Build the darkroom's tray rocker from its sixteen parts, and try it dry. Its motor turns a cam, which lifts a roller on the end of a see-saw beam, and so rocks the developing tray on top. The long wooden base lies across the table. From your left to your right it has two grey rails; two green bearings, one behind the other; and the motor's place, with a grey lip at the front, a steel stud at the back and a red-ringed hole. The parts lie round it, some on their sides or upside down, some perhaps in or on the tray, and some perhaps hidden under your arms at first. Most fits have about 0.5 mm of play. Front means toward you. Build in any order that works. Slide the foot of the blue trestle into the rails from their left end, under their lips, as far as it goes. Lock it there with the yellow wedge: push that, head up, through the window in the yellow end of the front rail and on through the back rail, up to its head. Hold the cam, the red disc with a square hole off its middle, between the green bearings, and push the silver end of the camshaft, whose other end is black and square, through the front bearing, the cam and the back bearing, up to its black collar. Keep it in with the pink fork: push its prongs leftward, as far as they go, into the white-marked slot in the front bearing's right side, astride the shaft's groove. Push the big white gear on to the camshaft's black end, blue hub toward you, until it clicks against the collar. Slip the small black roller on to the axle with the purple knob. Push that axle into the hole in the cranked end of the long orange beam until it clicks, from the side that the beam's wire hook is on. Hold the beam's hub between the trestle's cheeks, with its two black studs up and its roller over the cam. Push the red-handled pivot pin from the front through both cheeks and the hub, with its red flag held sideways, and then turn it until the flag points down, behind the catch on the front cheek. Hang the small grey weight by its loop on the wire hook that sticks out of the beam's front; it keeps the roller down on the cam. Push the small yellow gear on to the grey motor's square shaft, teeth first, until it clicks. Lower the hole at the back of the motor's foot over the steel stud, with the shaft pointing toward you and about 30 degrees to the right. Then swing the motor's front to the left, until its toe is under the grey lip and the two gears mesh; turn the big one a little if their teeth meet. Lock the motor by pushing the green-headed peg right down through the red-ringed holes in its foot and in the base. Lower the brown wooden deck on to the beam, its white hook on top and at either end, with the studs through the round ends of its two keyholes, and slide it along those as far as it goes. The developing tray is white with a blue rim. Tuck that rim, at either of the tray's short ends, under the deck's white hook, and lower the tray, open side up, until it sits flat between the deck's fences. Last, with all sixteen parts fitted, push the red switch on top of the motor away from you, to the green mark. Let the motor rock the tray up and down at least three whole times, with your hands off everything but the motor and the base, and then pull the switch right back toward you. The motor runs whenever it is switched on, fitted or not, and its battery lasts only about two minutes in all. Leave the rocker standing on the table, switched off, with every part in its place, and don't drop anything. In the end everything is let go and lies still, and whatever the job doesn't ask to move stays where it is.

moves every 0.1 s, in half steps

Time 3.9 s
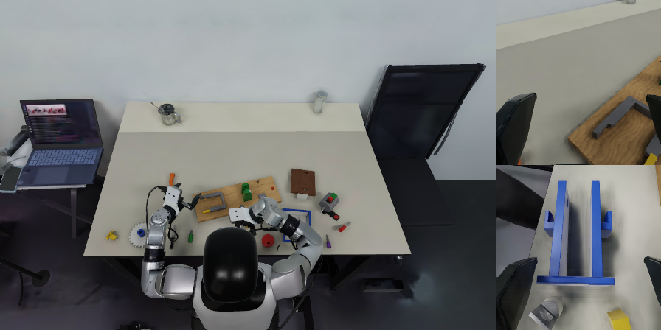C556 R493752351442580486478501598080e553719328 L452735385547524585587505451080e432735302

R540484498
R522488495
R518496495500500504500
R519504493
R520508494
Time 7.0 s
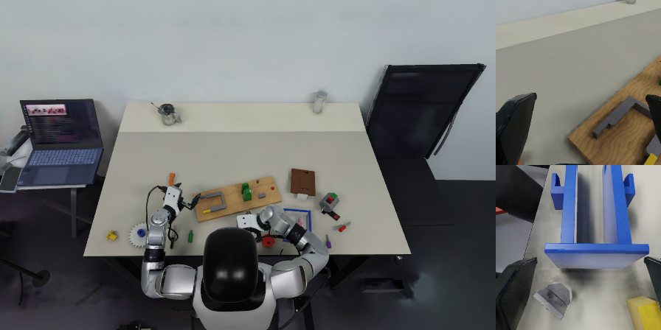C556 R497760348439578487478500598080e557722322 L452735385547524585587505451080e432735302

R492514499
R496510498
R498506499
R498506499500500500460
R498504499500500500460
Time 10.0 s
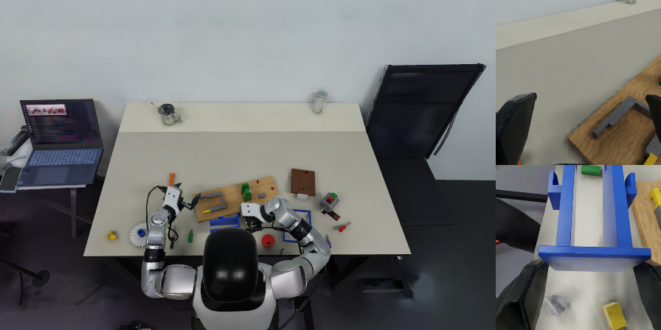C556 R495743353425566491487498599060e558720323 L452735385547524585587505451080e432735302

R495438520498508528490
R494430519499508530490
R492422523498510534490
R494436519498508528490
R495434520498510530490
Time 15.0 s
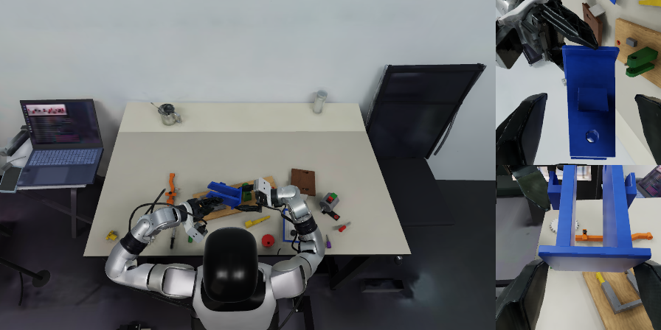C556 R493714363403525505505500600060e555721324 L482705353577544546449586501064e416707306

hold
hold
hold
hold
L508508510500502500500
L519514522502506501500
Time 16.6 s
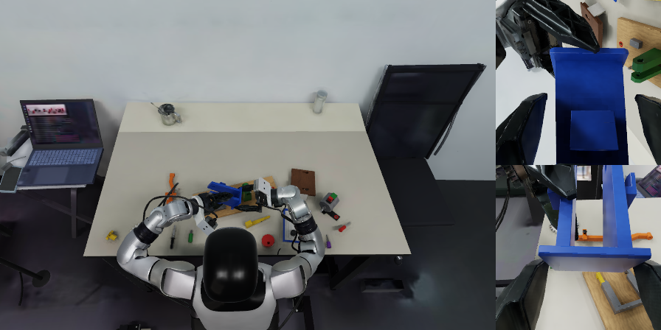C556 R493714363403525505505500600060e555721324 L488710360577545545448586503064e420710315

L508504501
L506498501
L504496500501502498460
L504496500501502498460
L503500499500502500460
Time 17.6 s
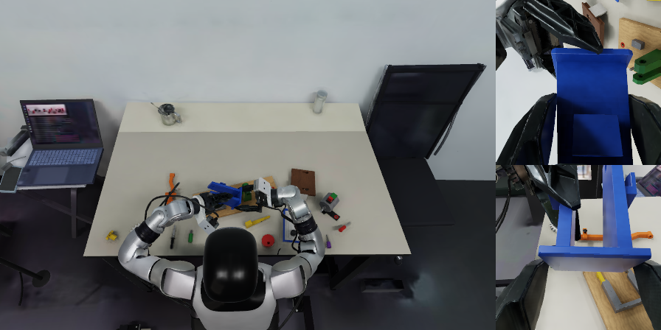C556 R493715363403525505505500600060e555721324 L489711360578544544449586503049e421711316

hold
hold
R498498499500498500516
R498498499500498500516
R500498500500500500513
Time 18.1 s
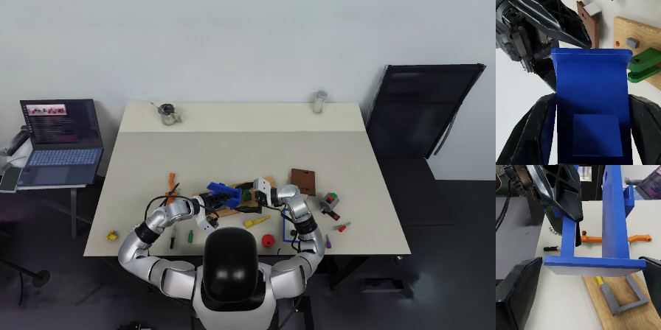C556 R493713363403525505505498600072e555721325 L489712361576546545447585502049e421711315

R501506498 L504492500
R501506498 L504492500
R501504498 L502494501
L502496501
R520496500
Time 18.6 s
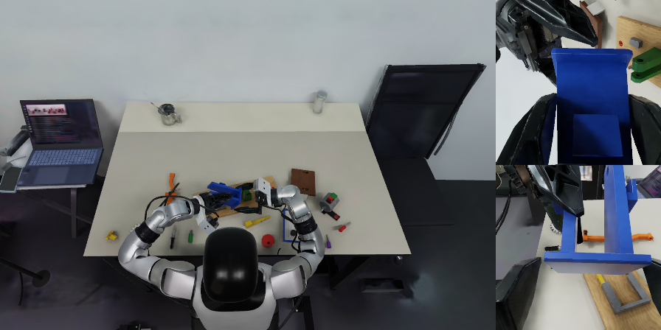C556 R493714363403525505505499600074e555721324 L489711361577545545448586503049e421711315

R536492499
R542490499
R526492501
R522492501
R522494499
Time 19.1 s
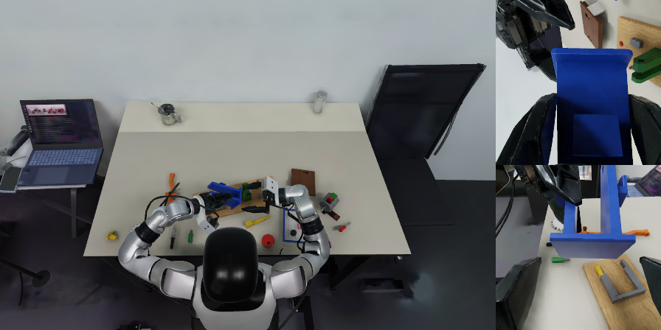C556 R499712363403525505505500600074e558719323 L489711361577545545448586503049e421711316

R524494500
R520494500
R517494501
R518494499
R520494500
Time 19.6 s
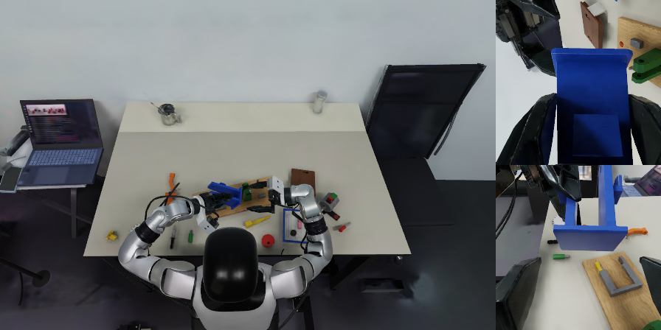C556 R503711362403525505505500600074e560718322 L489711360577545545448586503049e421711316

R515496500
R508498501
R504500500e508490497
Re508490497
hold
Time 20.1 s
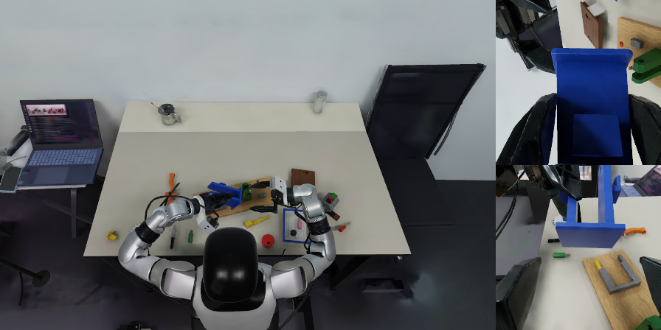C556 R505711362403525505505499600074e562717321 L489711360577545545448586503049e421711316

hold
hold
hold
hold
hold
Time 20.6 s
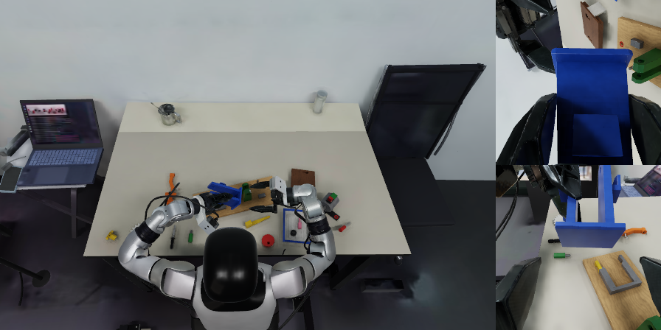C556 R505711362403525505505500600074e562717321 L489711360577545545448586503049e421711316

hold
R505528513497506488460 L484518506499496513490
R509554528495512476460 L468536512497492525490
R511558529494512473460 L465540515498492528490
R512560532495514472460 L461542518497492531490
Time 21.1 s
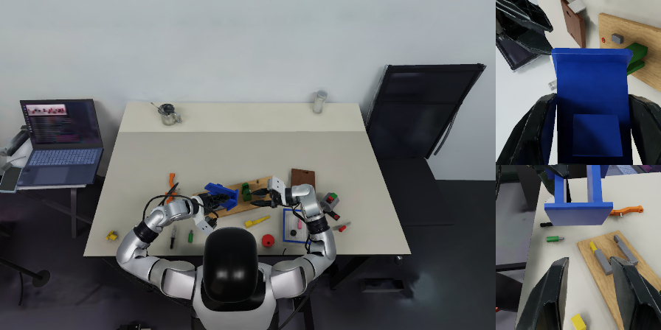C556 R506719366407536508510502599022e562717321 L485716362571554546440580500049e420710315

R515566535496516470470 L456546520498490534490
R512558532496514474487 L459542517498490530490
R514560533495514472500 L459544517497490531490
R513566534496516470500 L454548519498488534490
R513560530495514472500 L459542517499490530490
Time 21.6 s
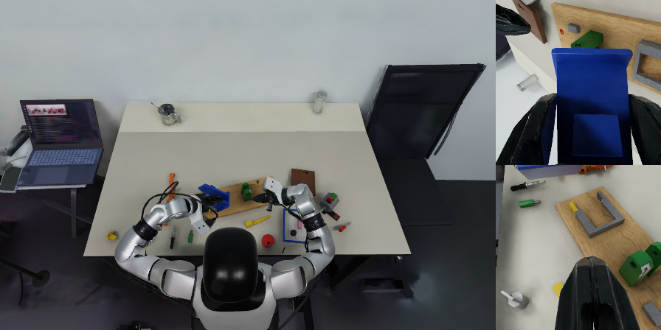C556 R509733372418555516521504598000e560716323 L478725365555569548424565494049e420708315

R512562532495514472500 L457542518499490532490
R515564535496514470500 L452546518497490536490
R513558530496512474500 L458540516497490531490
R515558531495514472500 L455542517497490531490
R515564535495516467500 L454544519498490534490
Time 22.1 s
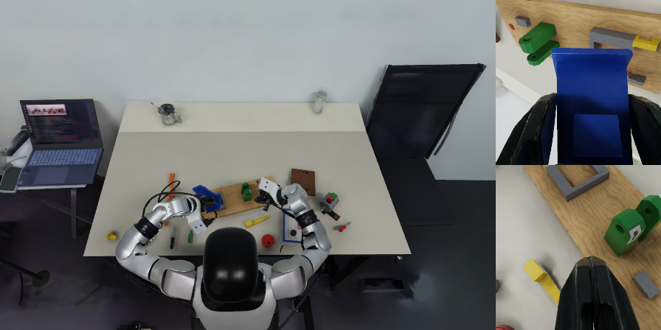C556 R511746378432570520531503595000e557716326 L469734368535580549412546487049e420707317

R513556530495514472500 L459538517499490530490
R513562524497512477500 L460538515499490530490
R512570523498510479500 L459536517499490530490
R507572523499508482500 L459536519499490530490
R508544517501504487500 L455540517499490532490
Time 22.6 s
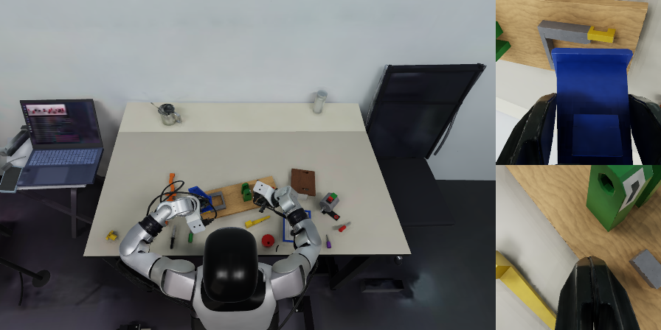C556 R513761382445581522539502592000e551718329 L462742371515586548406527481049e422709319

R504514511503500493500 L455540517499490532490
R501498507 L456536515499492530490
R499494506 L470520513501494522490
R498494505 L474516510501494518490
R498494505 L478514510502496516490
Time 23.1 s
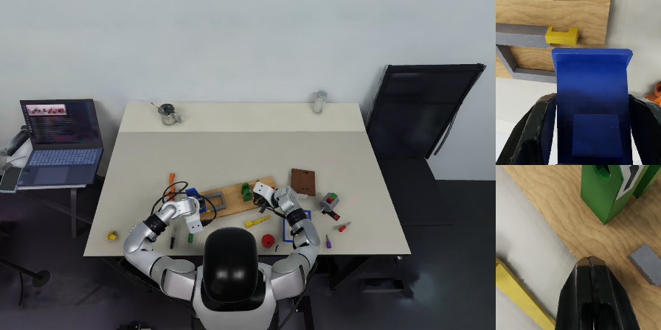C556 R514762383447582523539500592000e551719330 L456749373499588547403511477049e424710321

R498494505 L475514511501496518490
R497496503 L478510510502496516490
L481510509502496514490
L481508507502496514490e502490505
L481508509501496513490e501488507
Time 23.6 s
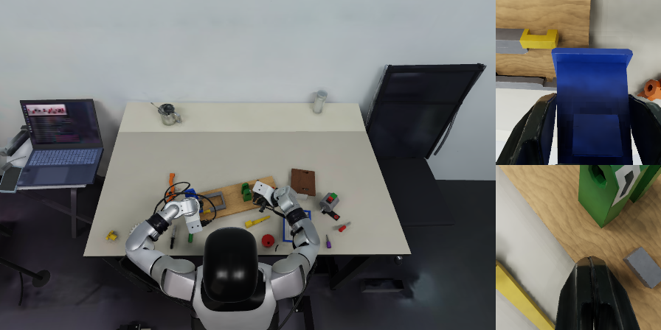C556 R514762384447582523539499592000e550719330 L453752375491588546403503475049e425711322

L481508509501496512490
L485506504501496507490
L491500505504498506490
L494498504
L494496504
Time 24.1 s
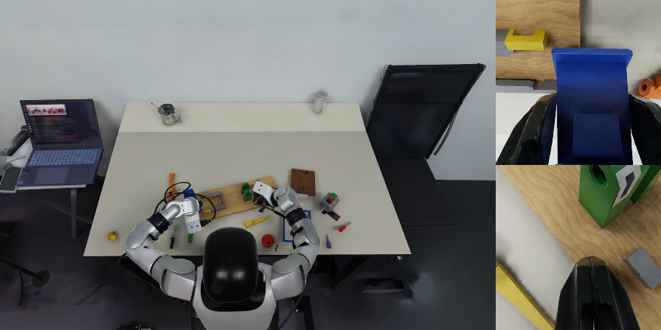C556 R514762384447582523539499592000e550719330 L452753375487588546403499474049e425710322

L494496504
L495496502
L495496502
L497498501
L497498501
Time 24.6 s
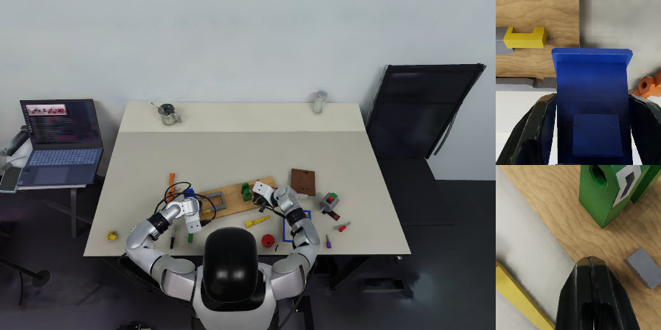C556 R514762384447582523539499592000e550719330 L452753375487587547403499474049e425710322

hold
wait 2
R500508500
R497516501498502499500
R499516502
R503516499
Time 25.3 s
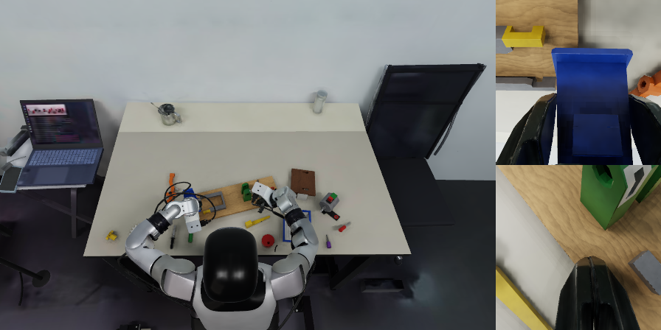C556 R513763383447582523539500592000e549719330 L451753375486587547403499474049e425710322

R506516496499502497500
R506516496
R508520493495502498500
R509526489493504497500
R510526487491504496500
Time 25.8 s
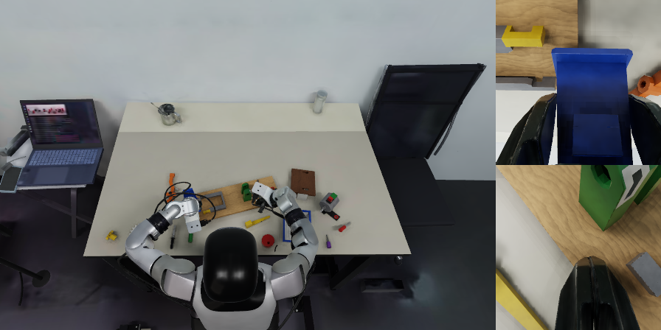C556 R513764384447581523538499592000e549719330 L451753375486587547403499474049e425710322

R510526487491504496500
R510524487493504497500
R509524489493504497500
R509524489494504495500
R510526487494504495500
R510524487494504495500
R510524487493504497500
R510524487493504497500
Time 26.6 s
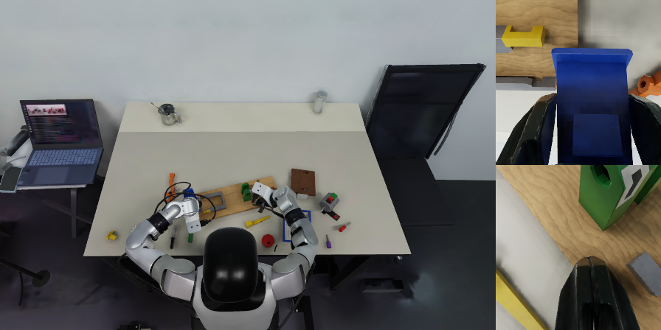C556 R513764384447581523538499592000e549719330 L451753375486587547403499474049e425710322

R510524487493504497500
R510524487494504495500
R510526487494504495500
R510524487493504497500
R510524487493504497500
R510524487493504497500 L500506500
R510526487493504497500 L501512503
R510526487493504497500 L501514503502498501490
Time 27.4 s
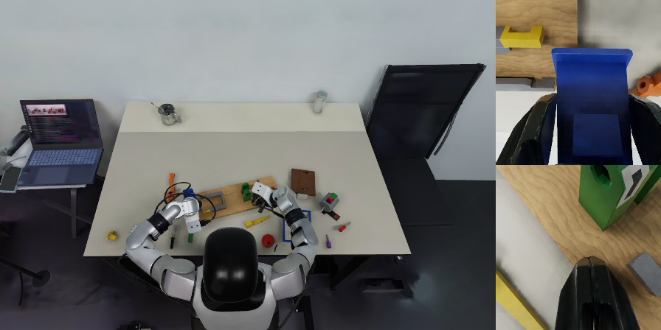C556 R513764384447581523539499592000e549719330 L451753376486587547404499473049e425710322

R510526487493504497500 L504518502
R510524487493504497500 L504520500
R510524487493504497500 L504516500
R510524487493504497500 L502512501
R510526487493504497500 L503508499
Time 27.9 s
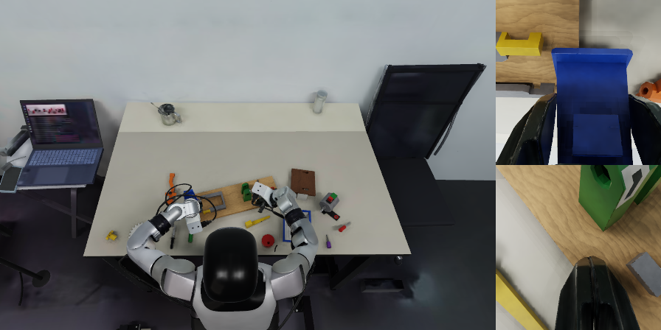C556 R513764384447581523539499592000e549719330 L451755376485587548404499473049e426711322

R510526487493504497500 L503506499
R510524487493504497500 L503506499
R510524487493504497500 L503504499
R510524487493504497500 L501504498
R510526487493504497500
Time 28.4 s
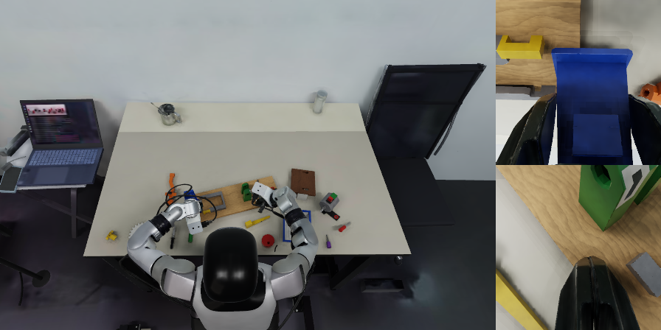C556 R513764384447581523538499592000e549719330 L452756376485587547404498473049e426712322

R510524487493504497500
R510524487493504497500
R510524487493504497500
R510526487491504496500
R510526487491504496500
R510524487493504497500
R509524489493504497500
R509524489494504495500
R510526487494504495500 L502500501
R510524487494504495500 L504500500
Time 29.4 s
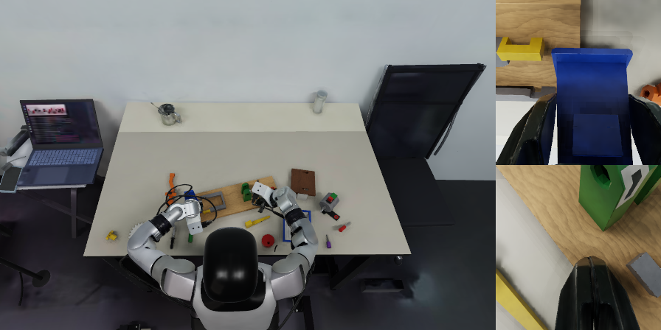C556 R513764384447581523538499592000e549719330 L452756376485587547404498473049e426712322

R509524489493504497500 L506500501
R510524487493504497500 L505498502
R512524488493504497500 L505498504
R510524487493504497500 L507498503
R510524487493504497500 L506498505
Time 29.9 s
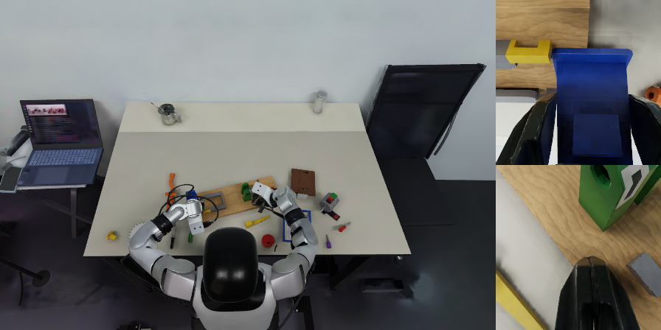C556 R513764384447581523538499592000e549719330 L453757376485587547404498473049e427712323

R510524487494504495500 L506498505
R510524487494504495500 L509498504
R510524487493504497500 L509498504
R510524487493504497500 L512500503
R510526487493504497500 L512500503
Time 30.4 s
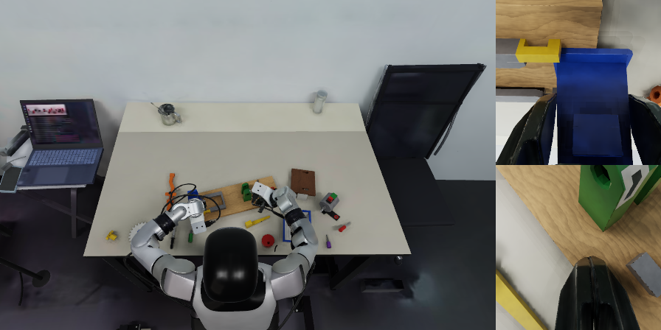C556 R513764384447581523539499592000e549719330 L455757376485587547404498473049e428713324

R510526487493504497500 L507500503
R510526487493504497500 L505500502e502490505
R510524487493504497500 Le500490504
R510524487493504497500
R510526487491504496500
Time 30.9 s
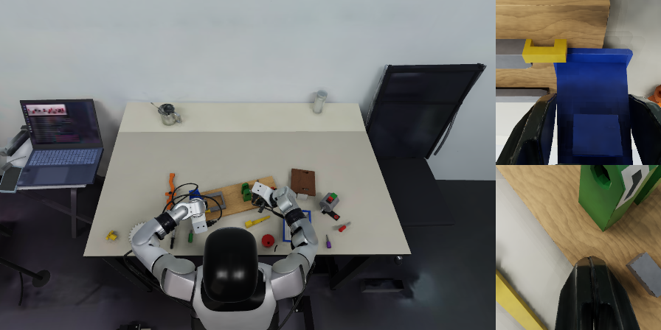C556 R513764384447581523538499592000e549719330 L456756377485586548404497474049e428712325

R510526487493504497500
R510524487493504497500
R510524487494504495500
R510526487494504495500
R510526487493504497500
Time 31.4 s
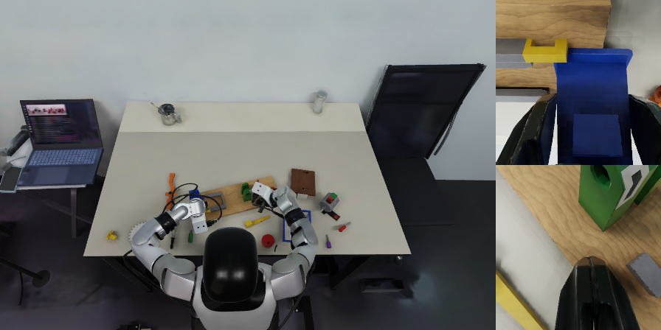C556 R513764384447581523538499592000e549719330 L456757377485587548404498473049e428712325

R510524487493504497500
R512524488493504497500
R510524487493504497500
R510526487493504497500 L504500502
R510524487493504497500 L508500501
R510526487491504496500 L514500504
R510524487491504496500 L517500506
R510524487493504497500 L524500506
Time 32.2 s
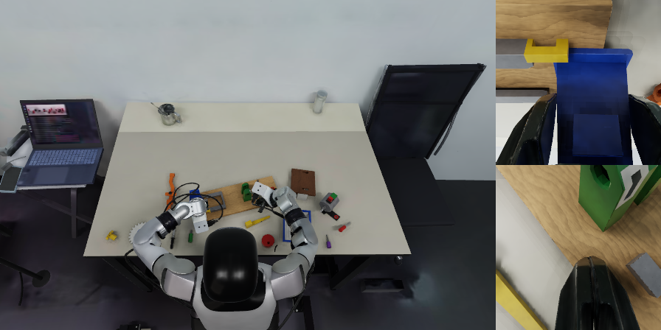C556 R513764384447581523538499592000e549719330 L456756377482587547404495472049e429712326

R510524487494504495500 L528500506
R510524487494504495500 L525500507502502495490
R510526487493504497500 L522502505
R510524487493504497500 L516500503
R510524487493504497500 L514500502e507490510
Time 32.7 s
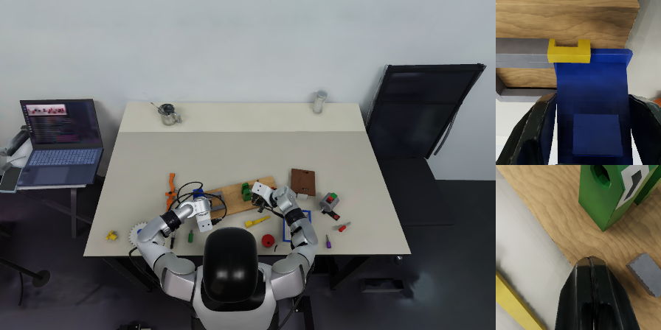C556 R513764384447581523539499592000e549719330 L459756378483587547404497472049e431713328

R511524485493504497500 L513500501e503490508
R510526487493504497500 L511502500
R510526487493504497500 L511502500
R511526485491504496500 L511502500
R510524487491504496500 L511500500
R510524487493504497500 L511500500
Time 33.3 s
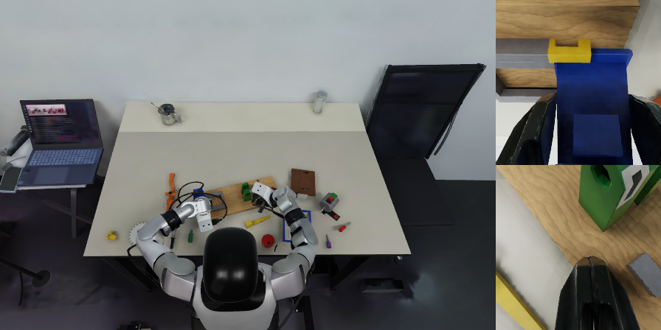C556 R513764384447581523538499592000e549719330 L460756378483587547404496471049e431712328

R510524487493504497500 L511502500
R508524486493504497500 L511502500
R511526485491504496500 L511500500
R511526485491504496500 L511500500
R510524487493504497500 L511502500
R510524487493504497500 L511500500
R510524487493504497500 L511500500
R511526485493504497500 L514500502502502495490
R511526485491504496500 L515498505503500493490
R510524487491504496500 L518498504504502491490
R511526485491504496500 L522498505503506488490
R510524487493504497500 L523498504503510493490
